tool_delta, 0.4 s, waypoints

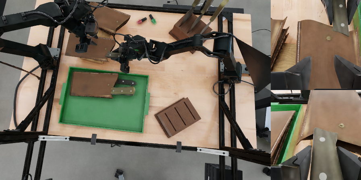R -98 889 357, -89 46 8, 10 2 99, 30. L -181 832 409, 49 87 -6, -13 0 -99, 28. Camera 967, 1 98 20, 100 -1 0

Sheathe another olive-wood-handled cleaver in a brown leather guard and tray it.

R495364473504481497470 L500500500500500500501
